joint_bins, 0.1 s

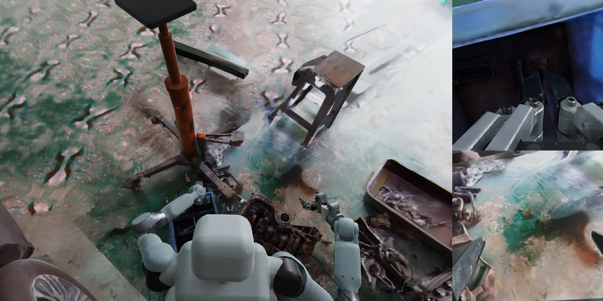R joints -101 43 69 106 35 -29 -40, 428 -456 396, 76 29 -58, 38 -93 3, 101. L joints 25 -61 39 -68 -110 36 -46, 482 136 56, 15 -11 -98, 8 -99 12, 6. Camera -86 -3 1631, 54 1 -84, 3 -100 1

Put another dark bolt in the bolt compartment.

128 128 128 128 128 128 128 255 127 127 131 130 128 127 130 47
